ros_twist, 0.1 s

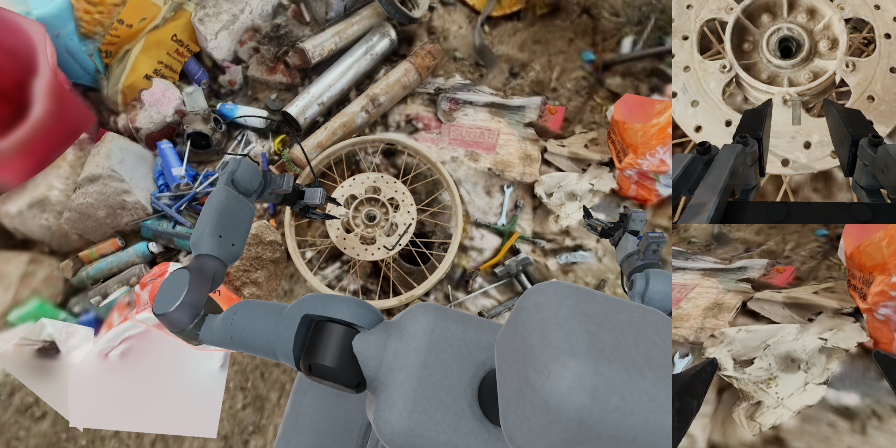R 535 -331 200, 79 20 -58, 26 -96 2, 101. L 335 318 153, 14 -75 -65, -99 -16 -3, 35. Camera -14 217 1431, 24 7 -97, 29 -96 0

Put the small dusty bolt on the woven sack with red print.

right_twist: {linear: {x: 0.000, y: 0.000, z: 0.000}, angular: {x: 0.00, y: 0.00, z: 0.00}}
right_gripper: {position: 0.101}
left_twist: {linear: {x: 0.000, y: 0.000, z: 0.000}, angular: {x: 0.00, y: 0.00, z: 0.00}}
left_gripper: {position: 0.034}
